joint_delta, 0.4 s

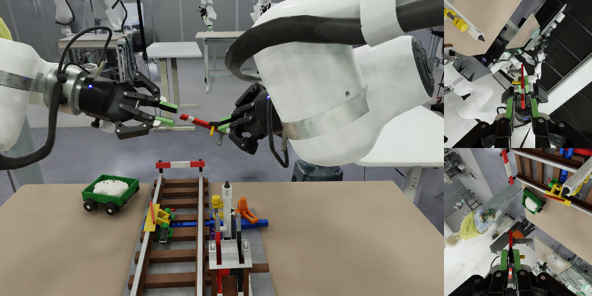R joints 42 -20 5 -137 81 183 51, 470 -36 330, 65 61 -45, -67 19 -71, 5. L joints -54 -13 40 -124 -74 110 -19, 484 71 345, -3 -96 -26, 67 -21 71, 20. Camera -108 -34 557, 90 1 -43, 1 -100 -1

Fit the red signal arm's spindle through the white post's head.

R500500500500500500500495 L489511489501480519506501
